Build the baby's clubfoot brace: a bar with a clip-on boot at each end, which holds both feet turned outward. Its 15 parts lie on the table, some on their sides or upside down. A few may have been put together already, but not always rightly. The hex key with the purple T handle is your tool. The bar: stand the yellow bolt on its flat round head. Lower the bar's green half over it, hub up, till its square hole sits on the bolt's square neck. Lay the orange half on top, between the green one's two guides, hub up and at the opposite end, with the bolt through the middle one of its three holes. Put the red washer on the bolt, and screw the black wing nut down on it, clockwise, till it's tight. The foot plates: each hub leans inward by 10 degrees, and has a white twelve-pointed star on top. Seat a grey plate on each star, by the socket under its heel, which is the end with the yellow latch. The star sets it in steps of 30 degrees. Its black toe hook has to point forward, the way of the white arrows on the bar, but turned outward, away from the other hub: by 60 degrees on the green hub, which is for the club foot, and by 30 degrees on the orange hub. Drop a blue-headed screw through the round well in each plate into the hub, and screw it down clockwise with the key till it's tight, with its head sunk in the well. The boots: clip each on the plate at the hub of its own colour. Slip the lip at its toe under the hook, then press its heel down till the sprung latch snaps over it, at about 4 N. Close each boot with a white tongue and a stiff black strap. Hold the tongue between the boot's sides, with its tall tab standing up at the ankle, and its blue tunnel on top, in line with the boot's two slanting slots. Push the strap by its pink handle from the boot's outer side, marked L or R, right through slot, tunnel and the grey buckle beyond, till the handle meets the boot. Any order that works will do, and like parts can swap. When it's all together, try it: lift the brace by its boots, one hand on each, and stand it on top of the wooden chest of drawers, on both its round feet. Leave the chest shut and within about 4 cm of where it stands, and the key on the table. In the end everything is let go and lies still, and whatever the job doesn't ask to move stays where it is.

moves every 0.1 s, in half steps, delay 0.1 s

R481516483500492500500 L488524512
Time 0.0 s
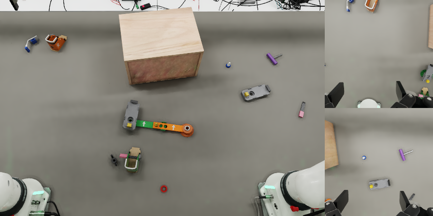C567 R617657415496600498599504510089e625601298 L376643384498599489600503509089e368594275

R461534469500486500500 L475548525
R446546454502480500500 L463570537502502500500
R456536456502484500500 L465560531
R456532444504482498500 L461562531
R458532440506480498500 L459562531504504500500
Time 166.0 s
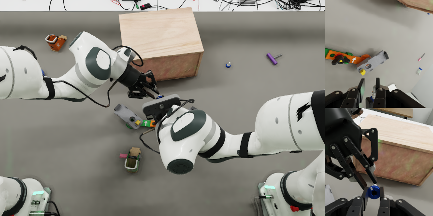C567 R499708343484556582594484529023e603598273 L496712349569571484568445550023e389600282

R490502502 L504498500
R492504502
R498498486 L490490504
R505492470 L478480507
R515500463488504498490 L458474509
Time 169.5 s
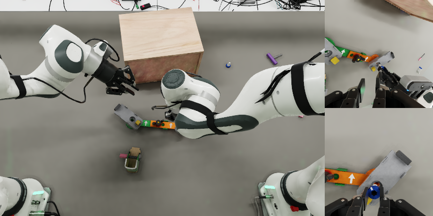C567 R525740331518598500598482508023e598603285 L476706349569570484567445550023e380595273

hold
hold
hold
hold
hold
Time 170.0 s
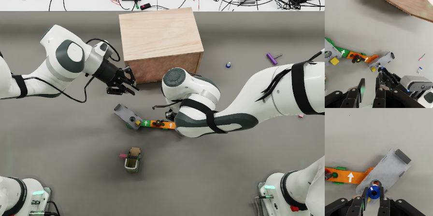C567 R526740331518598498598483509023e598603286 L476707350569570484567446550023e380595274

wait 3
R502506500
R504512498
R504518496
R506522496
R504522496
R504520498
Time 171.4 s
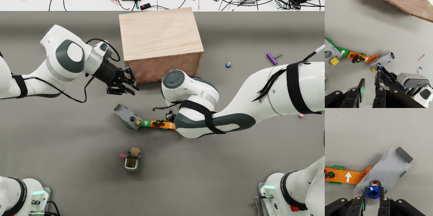C567 R526743330519598497598482509023e597603287 L476707350569570484567446550023e380595274

R502514502
R502514502
R502514502
R502514502
R502514502
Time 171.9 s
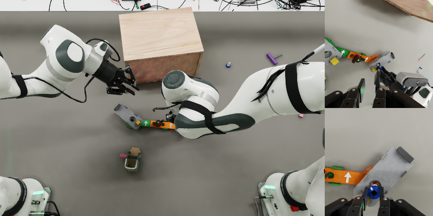C567 R527743330519598497598482509023e597604287 L476707350569570484567446550023e380595274

R502514502
R502512502
R502510504
R502510504
R502508504
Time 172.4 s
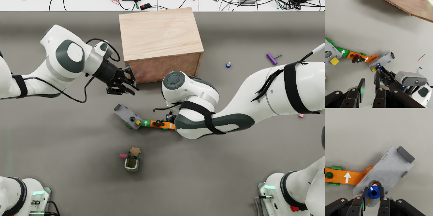C567 R526744330518598497598482509023e597604287 L476707350569570484567446550023e380595274

R502508504
R502506504
R502502504
R502500504
R502500506
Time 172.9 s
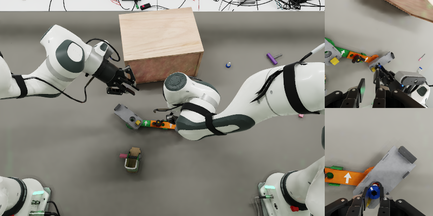C567 R526745329517599497598483509023e597604287 L476706350569570484567446550023e380595274

R502498504
hold
hold
hold
hold
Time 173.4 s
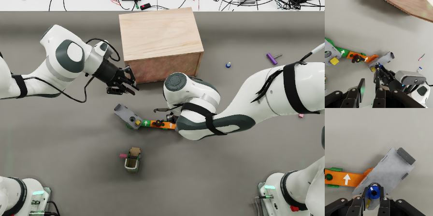C567 R527745330517598498598483509023e597604287 L476706350569570484567446550023e380595274

R500506500
R502510498
R502516498
R502516498506540498490
R500512498514580498490
R498508498518608497490
R498508496520620497490
R500508496520624499490
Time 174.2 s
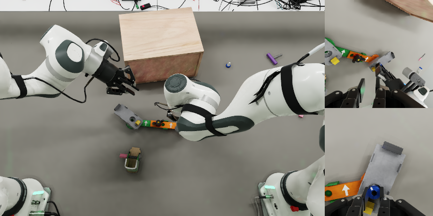C567 R527747331518598500590484460023e596604287 L476706349569570484567446550023e380595274

R500508496518626499490
R500510494518628501490
R500510492516628501490
R500510492510590500490
R502510490502550500490
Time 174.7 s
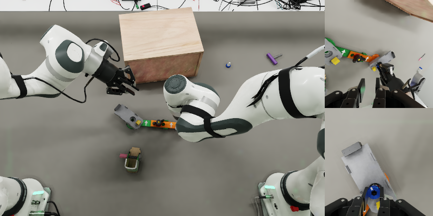C567 R527747331518598501534495406023e595604285 L476706349569570484567446550023e380595274

R502510490498522500490
R502510490496512500490
R502508490496506500490
R502510490494504500490
R502508490
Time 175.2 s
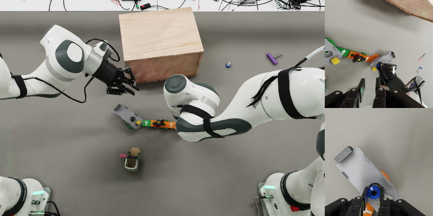C567 R527747331517598500525496403023e594604285 L476706349569570484567446550023e380595274

R502508490
R502510490
R502510490
R502510490
R502510490
R502510490
R504504492
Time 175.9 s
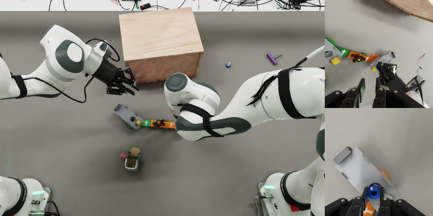C567 R527747331517599499524495403023e594604285 L476706349569570484567446550023e380595274

R506498494
R506498494
R506500494
R506500494490454500490
R506502494484412499490
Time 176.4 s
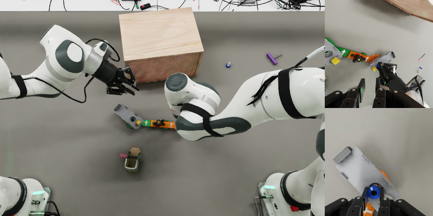C567 R527747331517599499529494405023e594604285 L476706349569570484567446550023e380595274

R506502496478380501490
R506502496476366501490
R504504498476362501490
R504504500476358501490
R504502504492434502490
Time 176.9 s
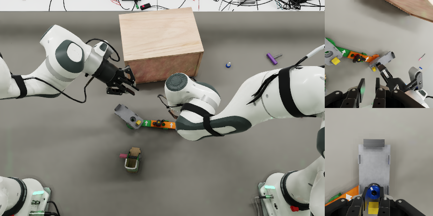C567 R528748329517598496590483460023e595604286 L476706349569570484567446550023e380595274

R502496508506512500490
R500498508516568499490
R502498508520594497490
R502498508522604497490
R502500508522608497490
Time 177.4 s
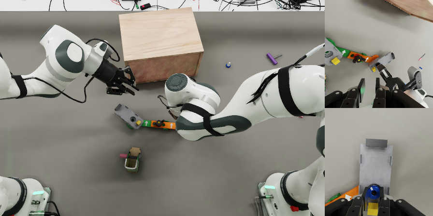C567 R527748330517598497572485433023e595604286 L476706349569570484567446550023e380595274

R502500508522610497490
R502500508522612499490
R504500506516578499490
R504500506510544500490
R504500506504520500490
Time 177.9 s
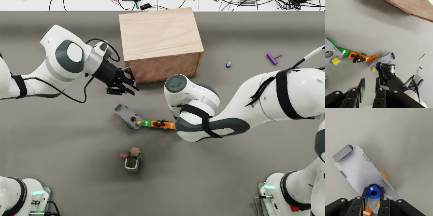C567 R527748330518598498522494403023e594604285 L476706349569570484567446550023e380595274

R504500506502510500490
R504500506502506500490
R504500506
R504500506
R504500506
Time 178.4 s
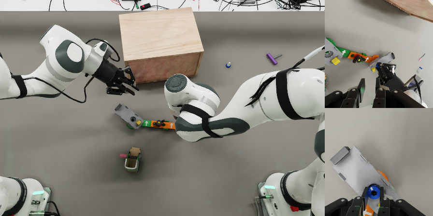C567 R527748330517598497519494402023e594604284 L476706349569570484567446550023e380595274

R504500506
R504500506
R504500506
R504500506
R504500506
R502500502
R500498500
hold
hold
R500498500502504500514
R500498500502504500509
R500498500502502500509
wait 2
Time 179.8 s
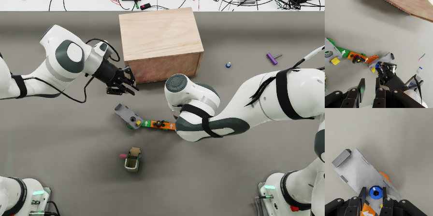C567 R528748330518598497518494402032e594604284 L476706349569570484567446550023e380595274

hold
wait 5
R496468502
R492438504
R499420518500488502500
R511406532498478502500
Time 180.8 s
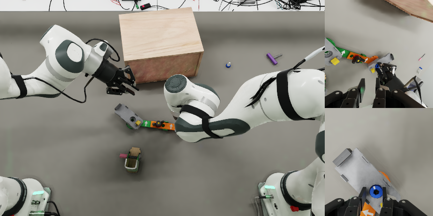C567 R526745329517598498519495402032e595604284 L476706349569571484567446550023e380595274

R530414555494464504500
R547428574492454504500
R561450586492448504500
R567466590492446504500
R567476586492446504500
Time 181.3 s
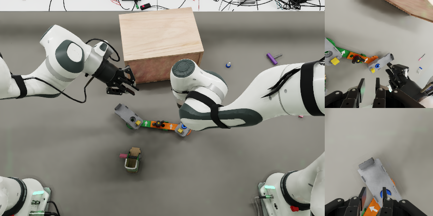C567 R532736340515599498544492411032e601601283 L476706349569571484567446550023e380595274

R565480582494444504500
R563480582494444506500
R561480584494444508500
R561480584496444508500
R561480586496444508500
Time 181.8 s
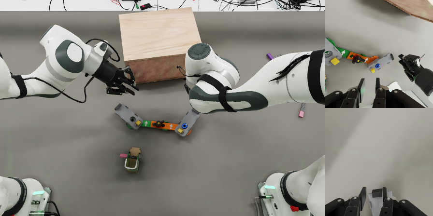C567 R543736354513599498572489432032e604601287 L476706349569571484567446550023e380595274

R559482584496446508500
R557482584496446506500
R555484586496446506500
R553484588496444508500
R553486592496444508500
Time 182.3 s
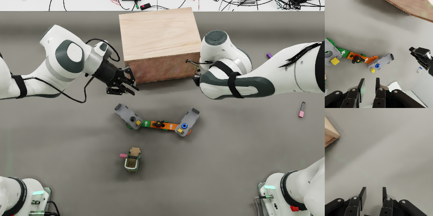C567 R554735367511599499591490461032e607601290 L476706349569571484567446550023e380595274

R551488594494446508500
R549490596494446508500
R547494596494446508500
R545496598494446508500
R545496598496446508500
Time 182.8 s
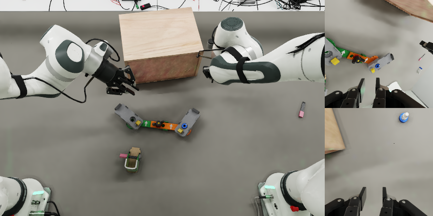C567 R565734381509600500600491495032e609602295 L476706349569571484567446550023e380595274

R545496598496446508500
R547494598496446508500
R547494598496448508500
R547494596496448508500
R545496594496446508500
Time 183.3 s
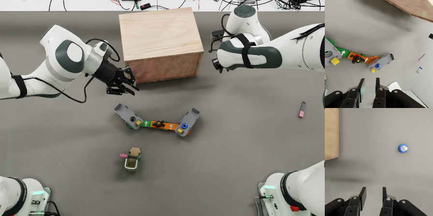C567 R576734396507600501595493530032e610605301 L476706349569571484567446550023e380595274

R545496592496446510500
R528496569496462508500
R524502563494464508500
R520508555494466508500
R518510553494466508500
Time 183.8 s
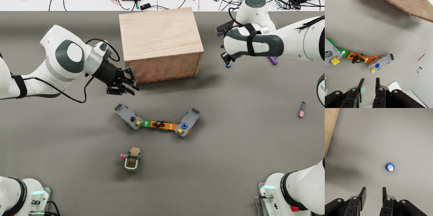C567 R583736407504600502584496554032e612609308 L476706349569571484567446550023e380595274

R520512551496470508500
R516512545496474506500
R513510538496478506500
R507506534498482508500
R507504534498484508500
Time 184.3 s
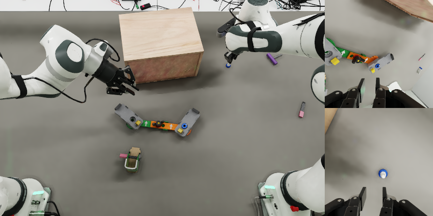C567 R586740412504600501574497567032e612612313 L476706349569571484567446550023e380595274

R507502534498486508500
R507502534500486508500
R507502534500488508500
R505498530500490508500
R501494526500494508500
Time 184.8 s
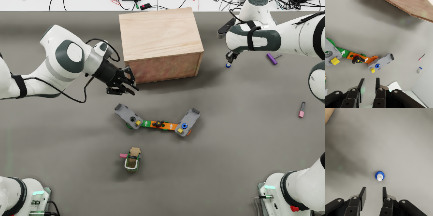C567 R588742414504600500570497572032e612614315 L476706349569571484567446550023e380595274

R499492524500496508500
R499490524500496508500
R499490522500496508500
R499490522500498508500
R501492520
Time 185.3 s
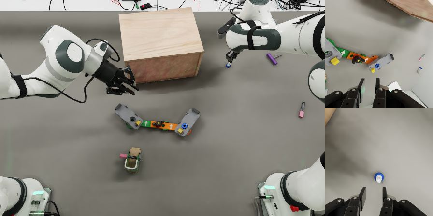C567 R587742415502600500569499573032e613614315 L476706349569570484567446550023e380595274

R502496512
hold
hold
R498500494
R498498496
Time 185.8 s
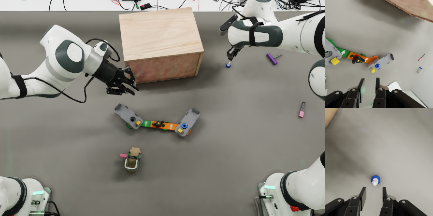C567 R588742417500600500568500573032e614615317 L476706349569570484567446550023e380595274

R500498496
R502498498
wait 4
R502518498
R502534498
R502540498
R502544500
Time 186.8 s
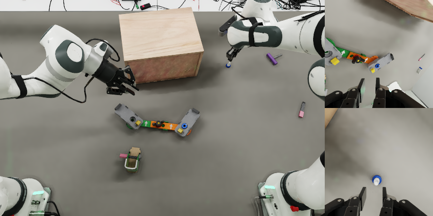C567 R588744416500600499568501573032e614616317 L476706349569570484567446550023e380595274

R500542504
R500538506
R500532506
R500526506
R500524508
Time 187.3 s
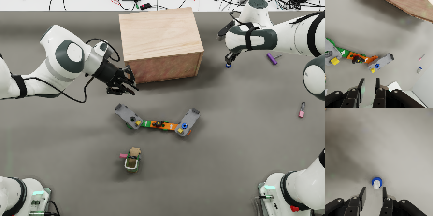C567 R588750416500600498569501573032e613618320 L476706349569570484567445550023e380595274

R500524508
R500524508
R500520508
R500514508
R500510508
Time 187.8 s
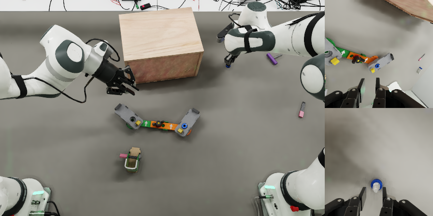C567 R588753416500600498569501573032e612619321 L476706349569570484567446550023e380595274

R498506508
R500506506
R500504502
hold
hold
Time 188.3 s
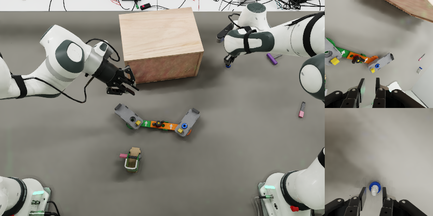C567 R588754417500600500569500573032e612620321 L476706349569570484567446550023e380595274

hold
hold
R500500498500498500468 L502502500508502486519
R502500498500500500468 L504504498515506471519
R502500498500500500470 L500510496523510461519
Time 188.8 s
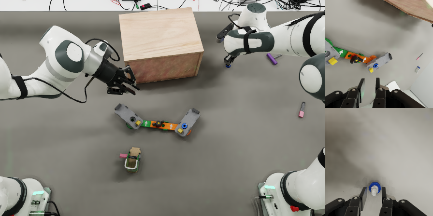C567 R588754417500600500568500573015e612620321 L478705350574566486563440548035e380595274

R502500498500500500485 L492516496525510459507
R502478498500500500491 L492514494528510457500
R502458498500500500491 L494510496528510455500
R490440490500500504491 L496508498530508455500
R479426479498500510491 L496508498532506455500
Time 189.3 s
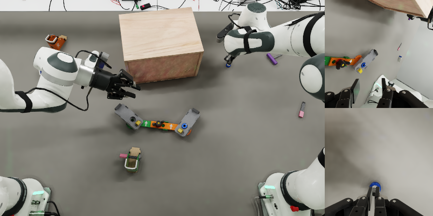C567 R587752418499600501568500573009e613619320 L478708349589545493545417533042e380596277

R457430458497500520491 L496506500529504459500
R440438440495498528491 L496506500527504463500
R434450430495498530491 L498504500523502467500
R435456428497498532491 L498502500523500467500
R432460430499500534491 L498504500523500467500
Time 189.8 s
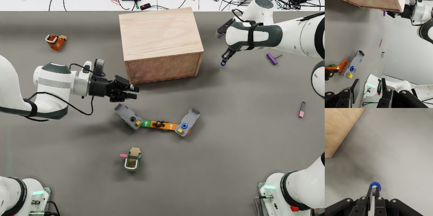C567 R576743411482598499567513573009e615613315 L478709349597524498524405518042e381598283

R434462434499500532491 L496504500523498469500
R434460434499500532491 L496506500523496469500
R432458434499500532491 L496506500525496469500
R434458436499498532491 L496506498523496469500
R434456436501498532491 L494504500517496479500
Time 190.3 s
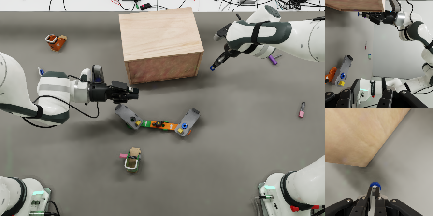C567 R562738401460592498563529572009e618609310 L479709348600506502505400503042e382602290

R432456436501498532491 L494504502510498486500
R434458438501500532491 L494498502506500492500
R434458436499500532491 L496492502504500494500
R432456436499498532491 L496492502
R434456438499498532491 L496492502
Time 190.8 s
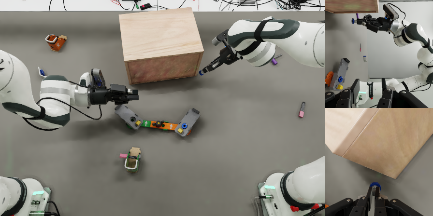C567 R548733390440580498555542572009e620606306 L478710348600501504501400500042e383604294

R430454437499498532491 L496494502
R428452435499496534491
R430452436499496534491
R428450435499496536491 L500504496
R426450433499496536491 L500504496
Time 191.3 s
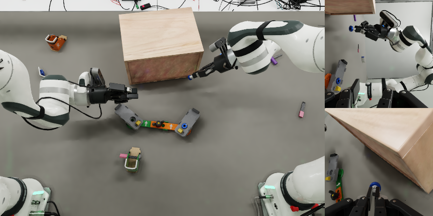C567 R534729380424566499545553572009e620605304 L478709349600499504499400499042e383604294

R428450435499496536491 L500504496
R428448435499496536491 L500504496
R426446437499496538491
R428446439499496536491
R426448439499496538491
